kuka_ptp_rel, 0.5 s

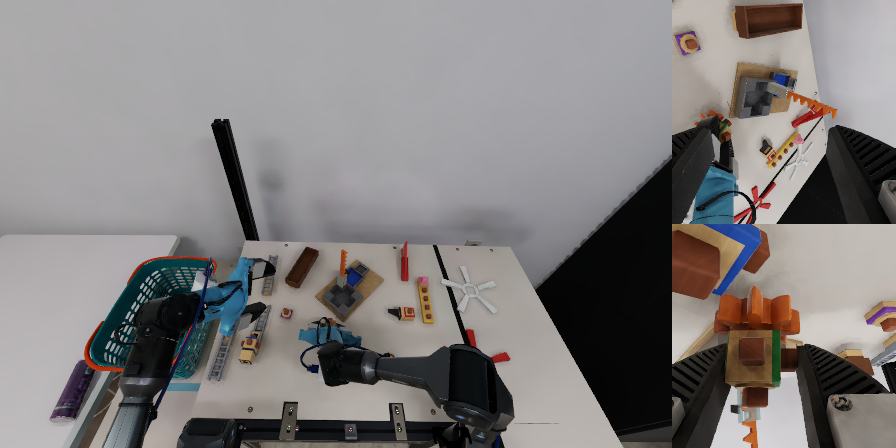R joints 70 105 -64 -54 49 -68, 265 38 63, 66 6 -75, 5 99 13, 43. L joints -1 55 -63 -27 63 -59, 257 187 278, 62 -41 -67, 62 -26 73, 76. Camera -87 36 853, 70 -2 -71, 1 -100 3

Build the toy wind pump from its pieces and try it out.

R: PTP_REL {A1 1.64, A2 2.11, A3 -1.56, A4 -0.28, A5 4.28, A6 -2.95}
R: GRIP(0.0)
L: PTP_REL {A1 -0.31, A2 -0.11, A3 0.05, A4 0.22, A5 -0.08, A6 -0.33}
L: GRIP(76.3)
